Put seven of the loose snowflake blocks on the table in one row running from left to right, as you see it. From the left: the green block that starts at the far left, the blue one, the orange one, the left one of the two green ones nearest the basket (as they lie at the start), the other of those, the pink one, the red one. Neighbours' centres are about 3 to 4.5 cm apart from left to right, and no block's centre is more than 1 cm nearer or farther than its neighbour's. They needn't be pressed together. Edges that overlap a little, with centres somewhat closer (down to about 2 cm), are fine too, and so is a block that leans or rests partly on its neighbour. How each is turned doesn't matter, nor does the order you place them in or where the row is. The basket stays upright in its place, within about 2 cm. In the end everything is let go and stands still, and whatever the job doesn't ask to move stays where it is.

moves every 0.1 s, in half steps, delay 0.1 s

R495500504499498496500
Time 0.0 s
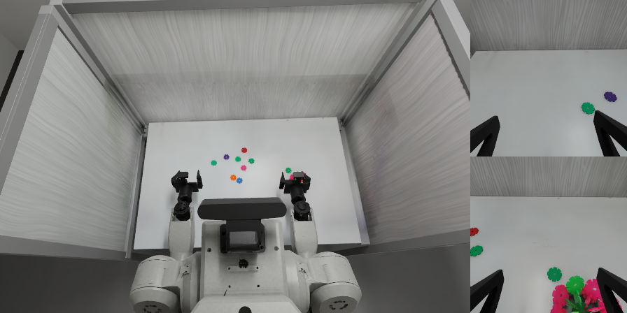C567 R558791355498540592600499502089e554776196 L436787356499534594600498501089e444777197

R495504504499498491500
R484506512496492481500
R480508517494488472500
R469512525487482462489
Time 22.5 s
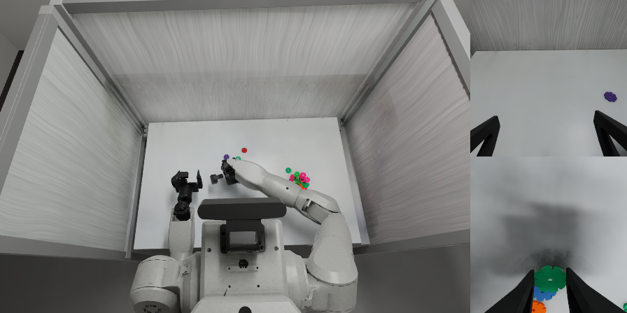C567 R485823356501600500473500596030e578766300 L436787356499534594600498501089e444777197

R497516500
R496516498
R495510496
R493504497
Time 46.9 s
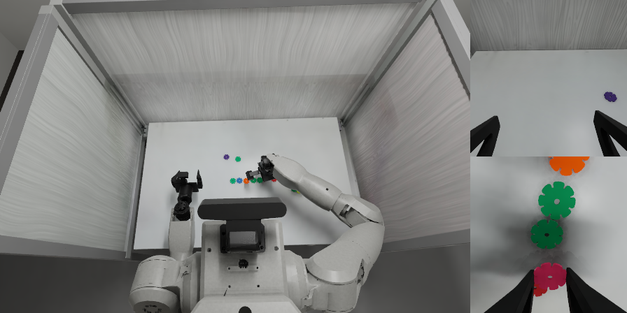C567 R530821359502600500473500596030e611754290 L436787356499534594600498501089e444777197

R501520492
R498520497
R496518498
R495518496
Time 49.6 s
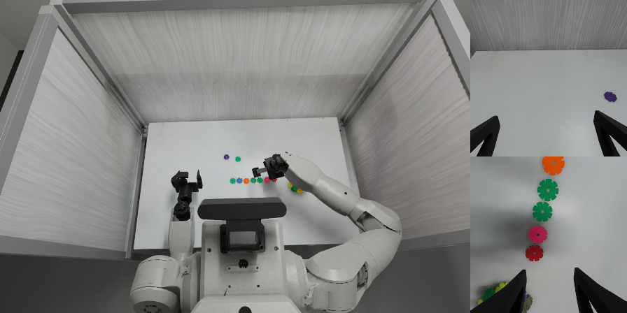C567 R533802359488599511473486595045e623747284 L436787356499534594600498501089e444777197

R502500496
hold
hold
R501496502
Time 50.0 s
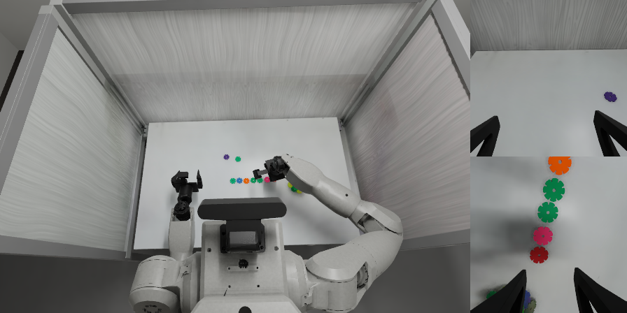C567 R533803357488599511473486595045e623748282 L436787356499534594600498501089e444777197

hold
hold
hold
hold
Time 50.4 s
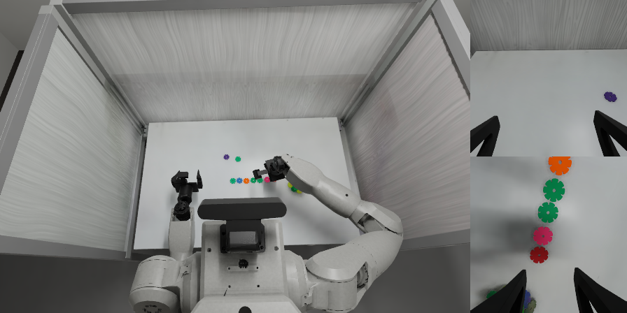C567 R533803357488599511472486595045e623748282 L436787356499534594600498501089e444777197

hold
hold
hold
hold
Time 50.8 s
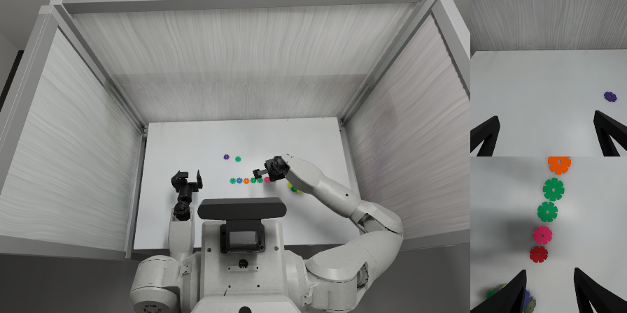C567 R533803357488599511473486595045e623748282 L436787356499534594600498501089e444777197

hold
hold
hold
hold
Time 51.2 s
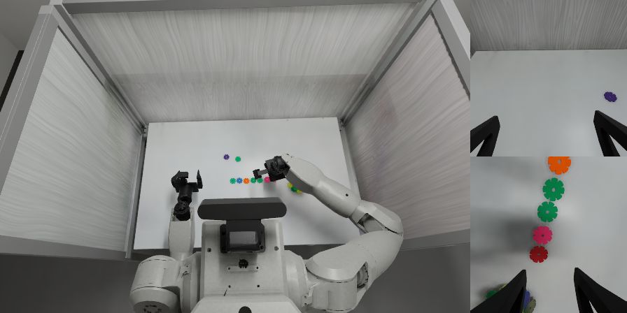C567 R533803357488599511472486595045e623748282 L436787356499534594600498501089e444777197

done
